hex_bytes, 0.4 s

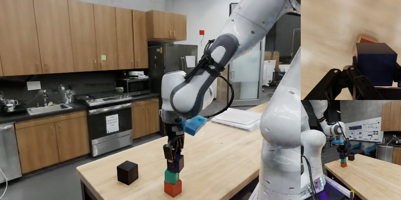R 85 390 715, 2 100 1, -51 2 -86, 50. Camera 521, -1 20 98, 100 3 0

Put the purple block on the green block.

7F68037FB7F97F67F7E1D
